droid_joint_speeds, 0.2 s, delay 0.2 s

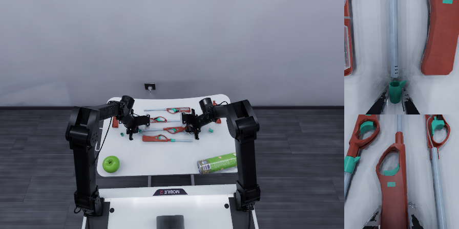R joints 14 130 72 -17 -44 -73, 376 -88 13, -2 72 -70, 100 3 1, 30. L joints -15 125 77 -35 13 73, 376 161 18, 1 -25 -97, -100 -2 0, 13. Camera -96 -13 996, 50 -1 -87, -4 -100 -1

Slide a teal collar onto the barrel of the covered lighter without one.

[0.00, 0.00, 0.00, 0.00, 0.00, 0.00, 0.82, -0.04, 0.01, 0.00, 0.04, -0.01, -0.08, 1.00]
